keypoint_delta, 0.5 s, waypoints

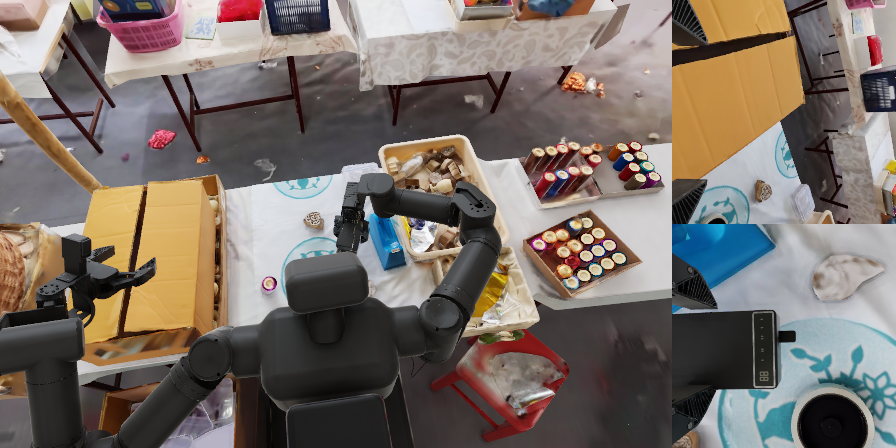R 19 1194 621, 0 100 1, -97 0 23, 68. L -498 864 415, 22 59 77, 96 2 -28, 108. Camera 1288, -2 87 49, 100 2 0

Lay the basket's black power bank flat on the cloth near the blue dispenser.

R501559498462499508541500489
